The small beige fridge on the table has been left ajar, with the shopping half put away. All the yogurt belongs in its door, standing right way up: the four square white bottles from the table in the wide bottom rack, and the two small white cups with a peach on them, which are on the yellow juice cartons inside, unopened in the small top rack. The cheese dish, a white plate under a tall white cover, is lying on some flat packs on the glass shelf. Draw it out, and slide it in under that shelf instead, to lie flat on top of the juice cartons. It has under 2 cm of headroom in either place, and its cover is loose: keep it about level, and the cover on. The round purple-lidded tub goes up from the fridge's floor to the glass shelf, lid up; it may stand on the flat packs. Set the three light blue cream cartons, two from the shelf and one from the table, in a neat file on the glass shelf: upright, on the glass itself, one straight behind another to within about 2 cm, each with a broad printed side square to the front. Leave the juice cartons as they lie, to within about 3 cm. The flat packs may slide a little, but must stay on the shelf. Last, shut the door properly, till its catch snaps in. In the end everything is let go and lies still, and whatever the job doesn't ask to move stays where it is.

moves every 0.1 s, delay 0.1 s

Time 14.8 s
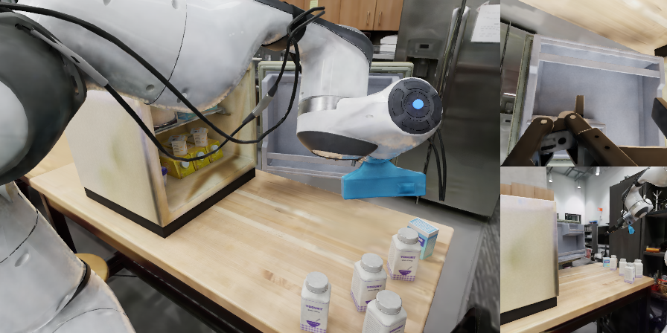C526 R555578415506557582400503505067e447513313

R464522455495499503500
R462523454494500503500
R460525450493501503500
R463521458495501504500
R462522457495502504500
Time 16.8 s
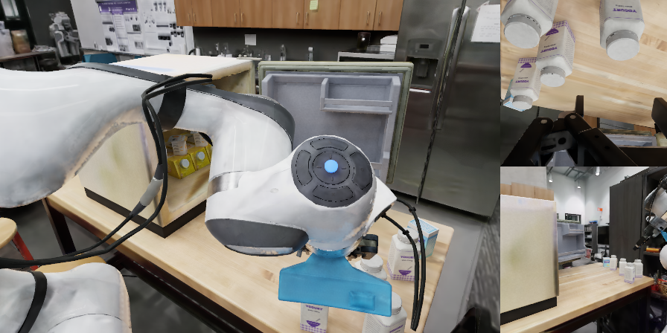C526 R533602364516579559403501526067e409523299

R478534486496503502500
R482530491497502501500e488506503
R484527495e491504503
R486526498
R487525500
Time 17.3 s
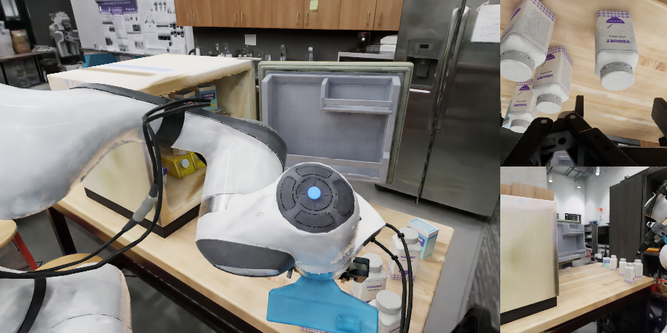C526 R530611361517582555404501529067e408524300

R488524501
R488524501
R488524502
R488524503
R488522504
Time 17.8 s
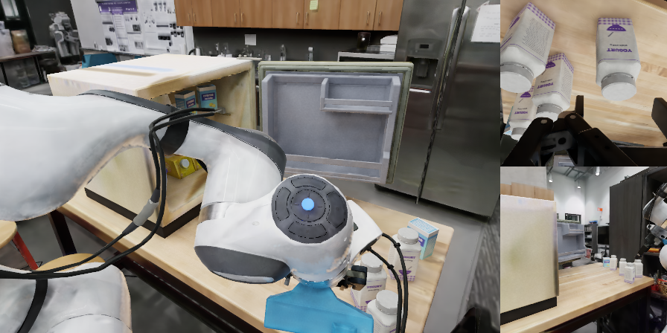C526 R530615360518582554405501531067e409523301

R487519504e501499502
R487516504e499500501
R487514503
R488514500
R489513499
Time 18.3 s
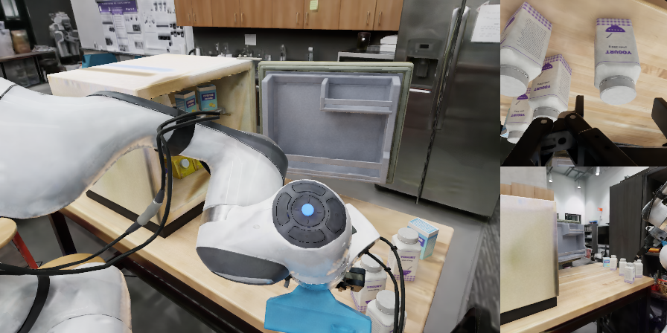C526 R530617362518582555405500530067e410522302

R490512498
R492508499
R495503499
R498499500
R499496501
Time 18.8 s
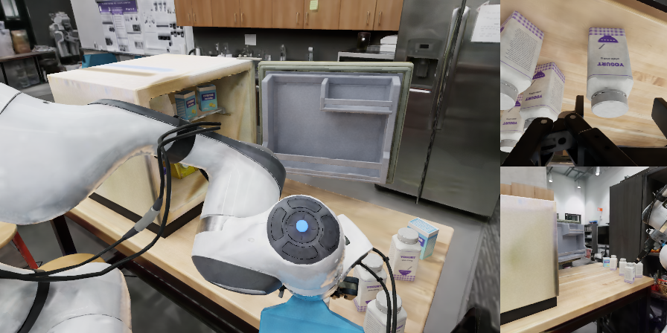C526 R527621361516582555404500529067e410523302

R500496501
R500498501
R499499500
hold
hold
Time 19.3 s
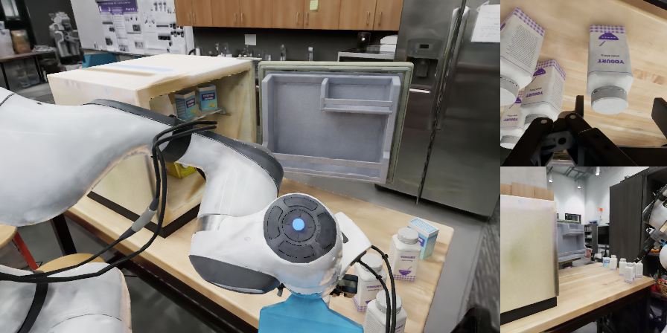C526 R527620361517582555404501529067e409523301

hold
hold
R502509506500501501520
R503518511500501501520
R506527517499501501518
R507533520499499501509
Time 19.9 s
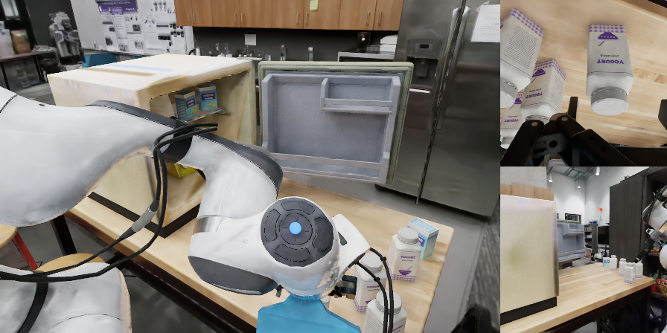C526 R527621362518581556405500530082e410522301

R507529517
R508527515
R509524514
R511520514
R511515512
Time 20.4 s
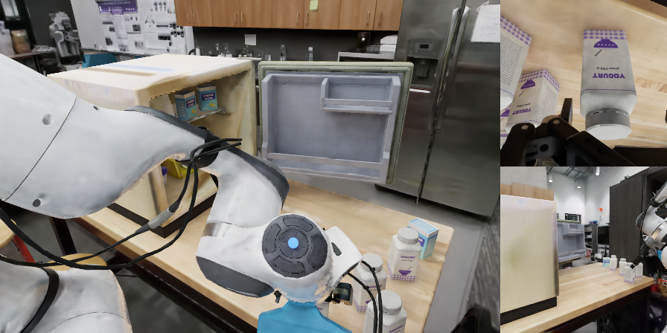C526 R527630367517582555405500531087e421518302

R512512511
R512511510e529491514
R512510509e527492514
R511510509
R511511509
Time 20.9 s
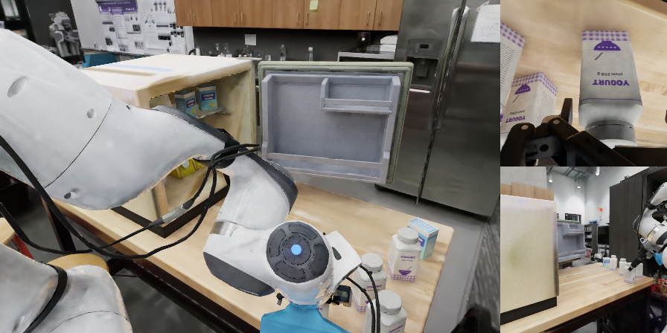C526 R528634370517581556405499530087e428516304

R510511510
R510509509
R509507508
R509504506
R508503505
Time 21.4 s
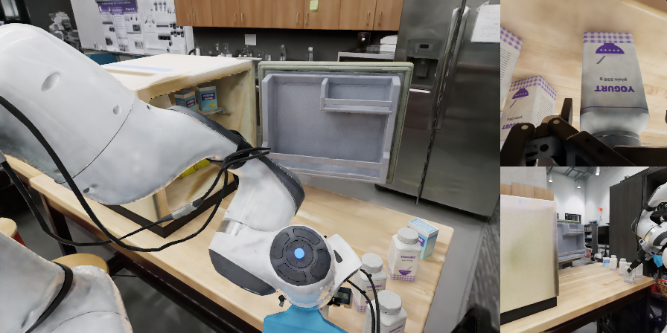C526 R528637371517581556405499530087e432514306

R508502505
R508502505
R507502504
R505502503
R503502501
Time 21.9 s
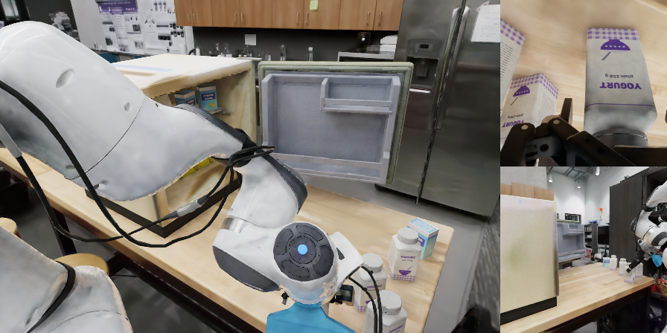C526 R530637373517582555404500529087e434514307

hold
hold
hold
R499498499
R499498500
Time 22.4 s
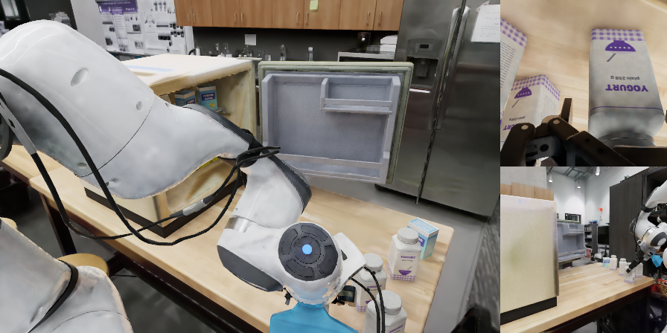C526 R531638373516582555404500529087e436513308

R498498500
R498498500
R498498500
R498498500
R498498500
R498499500
R498499500
R498500499
R498501499
